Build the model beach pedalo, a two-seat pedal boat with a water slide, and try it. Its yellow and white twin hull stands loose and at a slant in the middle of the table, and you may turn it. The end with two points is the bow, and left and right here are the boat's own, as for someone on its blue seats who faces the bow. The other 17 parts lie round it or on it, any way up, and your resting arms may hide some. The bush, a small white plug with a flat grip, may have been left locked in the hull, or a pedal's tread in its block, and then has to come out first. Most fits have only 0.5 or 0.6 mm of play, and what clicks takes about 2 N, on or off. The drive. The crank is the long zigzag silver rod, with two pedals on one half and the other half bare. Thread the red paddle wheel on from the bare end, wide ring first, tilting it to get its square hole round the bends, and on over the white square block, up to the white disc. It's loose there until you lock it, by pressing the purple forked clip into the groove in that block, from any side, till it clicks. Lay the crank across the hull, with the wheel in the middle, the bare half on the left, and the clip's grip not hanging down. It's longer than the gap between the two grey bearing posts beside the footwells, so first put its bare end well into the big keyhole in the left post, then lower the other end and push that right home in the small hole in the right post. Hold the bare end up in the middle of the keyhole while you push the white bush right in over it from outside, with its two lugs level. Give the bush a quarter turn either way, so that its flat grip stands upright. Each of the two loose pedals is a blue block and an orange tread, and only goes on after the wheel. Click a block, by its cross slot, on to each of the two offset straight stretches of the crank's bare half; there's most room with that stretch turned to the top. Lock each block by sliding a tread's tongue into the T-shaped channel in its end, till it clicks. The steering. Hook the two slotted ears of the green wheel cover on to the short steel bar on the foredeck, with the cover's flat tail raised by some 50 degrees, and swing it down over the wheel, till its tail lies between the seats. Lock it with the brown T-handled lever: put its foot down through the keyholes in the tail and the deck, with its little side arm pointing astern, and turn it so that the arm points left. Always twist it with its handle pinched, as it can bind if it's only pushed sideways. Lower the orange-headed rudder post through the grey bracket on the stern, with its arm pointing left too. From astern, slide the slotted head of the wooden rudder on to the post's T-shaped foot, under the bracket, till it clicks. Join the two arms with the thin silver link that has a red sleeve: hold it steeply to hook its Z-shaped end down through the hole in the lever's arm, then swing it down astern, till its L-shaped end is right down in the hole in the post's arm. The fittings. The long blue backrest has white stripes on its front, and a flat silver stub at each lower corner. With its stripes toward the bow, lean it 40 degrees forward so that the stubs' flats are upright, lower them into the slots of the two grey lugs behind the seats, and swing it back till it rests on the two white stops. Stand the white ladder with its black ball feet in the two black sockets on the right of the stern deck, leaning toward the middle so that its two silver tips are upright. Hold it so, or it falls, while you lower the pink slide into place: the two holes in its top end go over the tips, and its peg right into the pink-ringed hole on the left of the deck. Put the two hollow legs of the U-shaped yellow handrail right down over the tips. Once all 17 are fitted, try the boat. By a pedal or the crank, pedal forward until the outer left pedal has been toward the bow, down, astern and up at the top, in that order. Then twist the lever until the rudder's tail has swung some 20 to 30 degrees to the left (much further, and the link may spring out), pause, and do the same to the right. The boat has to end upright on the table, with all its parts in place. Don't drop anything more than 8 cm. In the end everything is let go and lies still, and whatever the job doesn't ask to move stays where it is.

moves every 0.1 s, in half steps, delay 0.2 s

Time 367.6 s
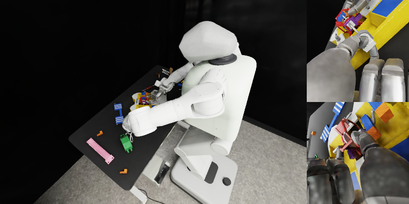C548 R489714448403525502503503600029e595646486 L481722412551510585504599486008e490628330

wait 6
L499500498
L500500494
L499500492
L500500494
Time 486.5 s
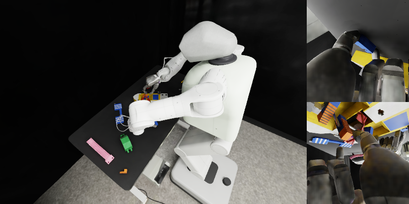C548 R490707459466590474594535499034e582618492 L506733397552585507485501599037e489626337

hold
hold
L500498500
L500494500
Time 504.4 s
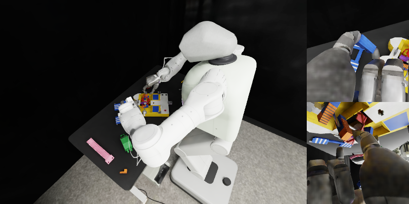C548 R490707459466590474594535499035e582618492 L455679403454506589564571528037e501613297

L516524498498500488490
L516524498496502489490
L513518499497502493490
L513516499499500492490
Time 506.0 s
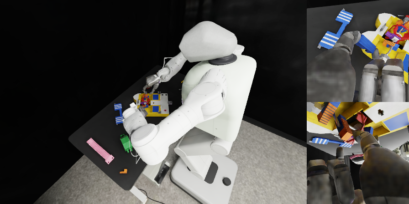C548 R490707459466590474594535499035e582618492 L469696402461524589582553522037e499617300

L521522499496500491490
L519520499496502491490
L516518498498502490490
L518518497498500490490
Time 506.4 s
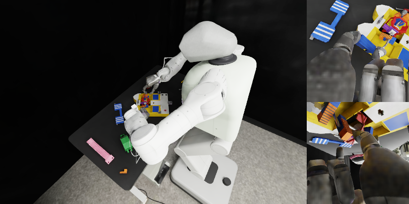C548 R490707459466590474594535499035e582618492 L473701401464528589586547520037e499618301

L522518496496500491490
L522520496496502491490
L522520496496502491490
L522518496496502491490
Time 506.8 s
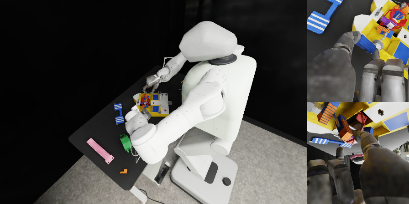C548 R490707459466590474594535499035e582618492 L477704401466532588589542519037e499620301

L522518496496502491490
L520520497496500491490
L519518495496500491490
L521518494496502491490
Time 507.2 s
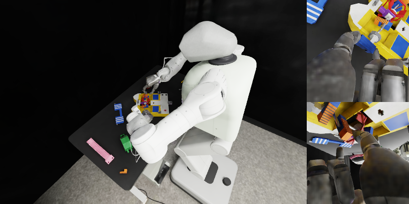C548 R490707459466590474594535499035e582618492 L482708400469537588592536517037e499621303

L522518496496502491490
L522518496496500491490
L522518496496500491490
L522520496496502491490
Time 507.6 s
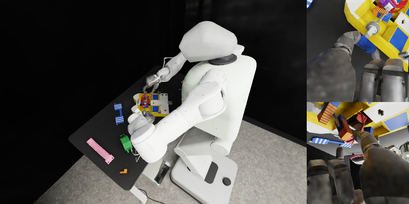C548 R490707459466590474594535499035e582618492 L486712399473541587594530516037e498622304

L522518496496502491490
L522518496497502493490
L520516497497502493490
L514510497
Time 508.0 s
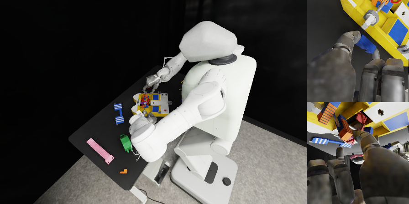C548 R490707459466590474594535499035e582618492 L491716398476545586596525514037e498624305

L510512498499500496490e506512498
L510516498498500494490
L511518496
L510514498500500496490
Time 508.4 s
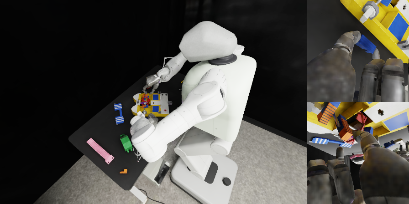C548 R490707459466590474594535499035e582618492 L493719397478547586597521513037e499626305

L508512499
L508510499499500496490
L506510500
L506510500
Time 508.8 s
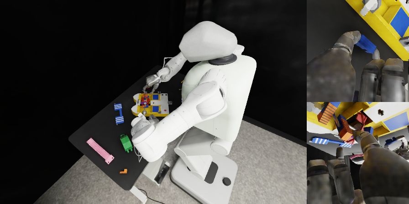C548 R490707459466590474594535499035e582618492 L495721397480547586597519513037e499628306

L506508500499500498490
L506508498
L506506498499502498490
L504506500
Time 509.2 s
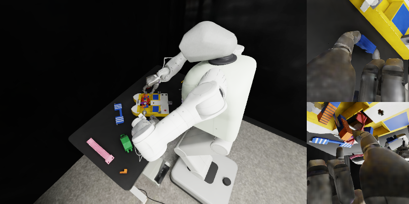C548 R490707459466590474594535499035e582618492 L496723397480548585598518513037e499628307

L504506500499500498490
L504506499
L504506499499500498490
L504506500
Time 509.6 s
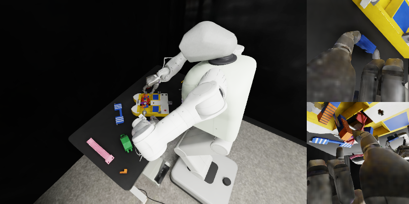C548 R490707459466590474594535499035e582618492 L497724396481549585598517512037e499629307

L504506500499500498490
L504506499
L504506499499500498490
L504506499
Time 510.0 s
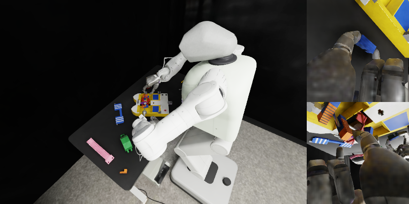C548 R490707459466590474594535499035e582618492 L497726396482549585598516512037e499630308

L504504500499500498490
hold
hold
hold
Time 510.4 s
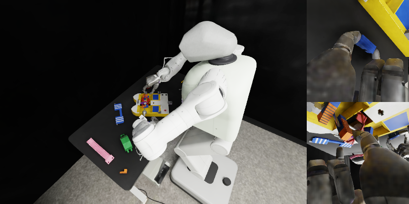C548 R490707459466590474594535499035e582618492 L498726396482550585598515512037e499630308

hold
L500504500
L500506500
L500506500
L500506500
L500506500502500499490
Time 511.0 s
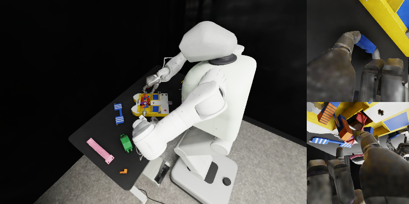C548 R490707459466590474594535499035e582618492 L498727396482550585598515512037e499631309

L500506500
L500506500
L501504502
hold
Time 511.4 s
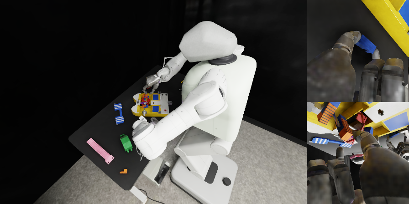C548 R490707459466590474594535499035e582618492 L498729396482550585598514512037e499631309

hold
hold
hold
L500500500502500499514
hold
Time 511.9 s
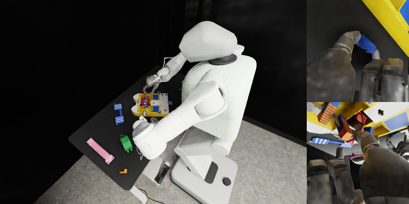C548 R490707459466590474594535499035e582618492 L498729396482549585598514512037e499632310

L500498500500500500506
hold
hold
hold
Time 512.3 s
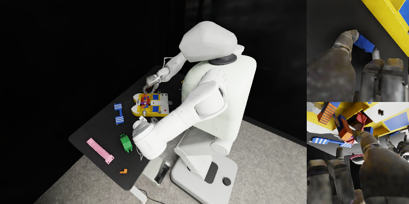C548 R490707459466590474594535499035e582618492 L498729396483549585598514512044e499632309

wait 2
R502498489502500499522 L497490493
R504496477503500497522 L494480485500498500500
R503496475503498497512 L493478481500496500500
R503498475504498499500 L493480481500494500500
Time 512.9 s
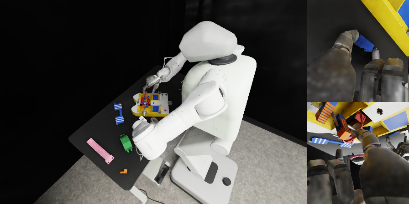C548 R491707457467591475594534500054e581617492 L498727395482549585598514513044e499630308

R505498473503500497500 L493480481
R505496473503500497500 L493478481500496500500
R505496474504498499500 L495478481500496500500
R503498480504498499500 L494484485
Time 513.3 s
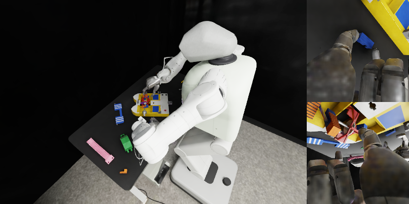C548 R492706451469592477595532501056e580616492 L497722391480549585598513516044e500627303

R503502480503500497500 L489486487498494501500
R504504477503500497500 L482486487500490500500
R505504474503498497500 L480486486500488500500
R505502473504498499500 L481484488500488500500
